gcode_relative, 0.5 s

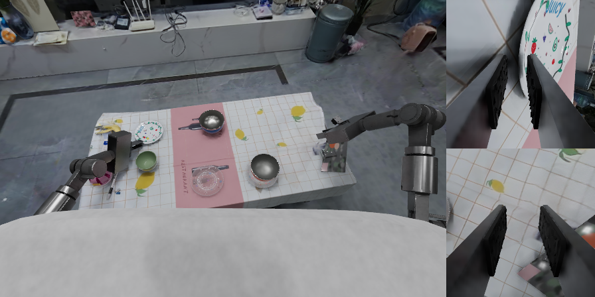R 560 -405 165, 38 32 -87, 54 -84 -7, 27. L 598 403 22, 71 -29 -65, 60 -24 76, 15. Base. Camera 64 -1 883, 51 0 -86, 1 -100 0

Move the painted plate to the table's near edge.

T1 G91 G1 X0.0 Y0.0 Z0.0 A0.0 B0.0 C0.0 S27.6
T2 G91 G1 X12.3 Y-2.5 Z-1.4 A0.1 B-0.1 C0.1 S14.6
